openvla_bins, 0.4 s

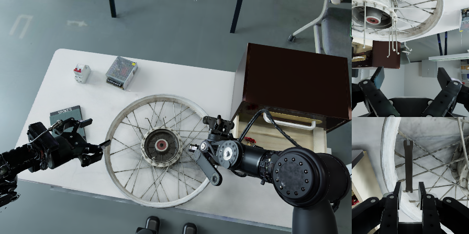R 109 121 849, 5 16 99, -97 -21 8, 27. L -224 43 741, 62 -34 71, -69 -67 28, 87. Camera 950, 0 -37 -93

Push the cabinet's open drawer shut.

169 143 116 138 126 115 0 128 128 128 128 128 128 255
